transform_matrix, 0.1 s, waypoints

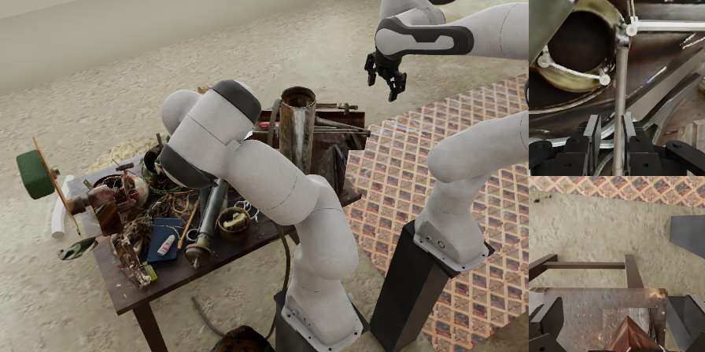R 338 -228 310, 1 -2 -100, -100 -2 -1, 85. L 425 186 57, -19 -33 -92, 2 -94 34, 16. Camera -470 640 1150, 59 -34 -73, -50 -86 -1
right matrix: 0.024 -1.000 0.007 0.338 -0.999 -0.024 -0.024 -0.228 0.025 -0.007 -1.000 0.310; gripper: 0.085
left matrix: 0.982 0.018 -0.189 0.425 -0.046 -0.942 -0.333 0.186 -0.184 0.335 -0.924 0.057; gripper: 0.016

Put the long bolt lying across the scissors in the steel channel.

left matrix: 0.981 0.021 -0.194 0.425 -0.046 -0.941 -0.334 0.185 -0.189 0.337 -0.922 0.058
